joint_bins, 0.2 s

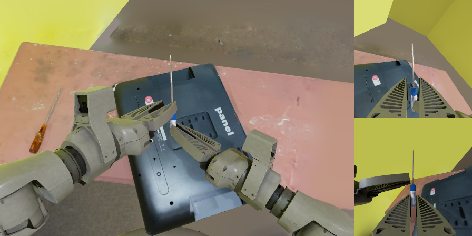R joints -66 -39 -7 -117 70 -27 9, 526 -54 174, 68 69 -24, 43 -65 -63, 13. L joints -1 65 77 -126 -106 5 24, 568 -26 213, 62 -63 -47, -37 -76 53, 29. Camera 303 0 713, 43 -9 -90, -7 -100 7

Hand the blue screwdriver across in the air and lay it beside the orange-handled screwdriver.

128 128 128 128 128 128 128 0 128 124 129 132 129 128 128 64
